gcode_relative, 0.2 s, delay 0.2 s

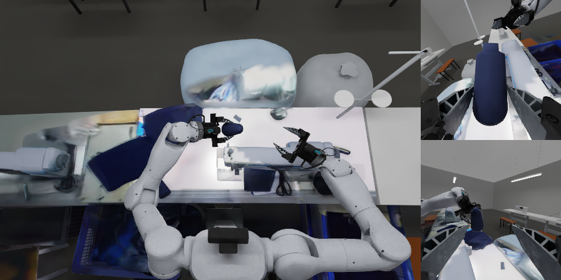R 420 -223 373, 55 83 5, 83 -55 5, 77. L 469 -22 314, 21 -85 -48, -95 -8 -29, 59. Camera 145 18 1352, 26 5 -97, 1 -100 -5

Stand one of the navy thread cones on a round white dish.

T1 G91 G1 X0.0 Y0.0 Z0.0 A0.0 B0.0 C0.0 S77.7
T2 G91 G1 X-0.6 Y-40.9 Z7.0 A-5.2 B0.6 C0.6 S47.0
